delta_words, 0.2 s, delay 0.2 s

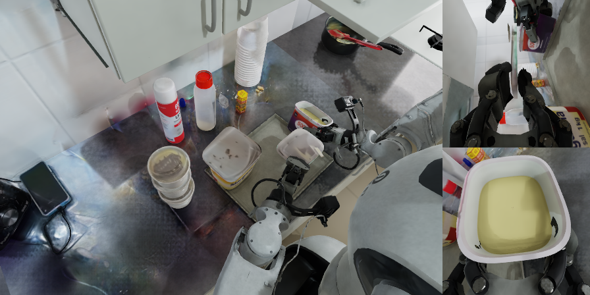R 301 768 546, -69 39 61, 72 47 51, 87. L 209 676 364, 49 10 87, -8 99 -7, 8. Camera 820, 1 85 52, 100 -1 0

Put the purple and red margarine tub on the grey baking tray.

R left 2 up 7 away 5 tipaway 1 ccw 3 tipright 1 close 6 L right 0 tipaway 0 close 6
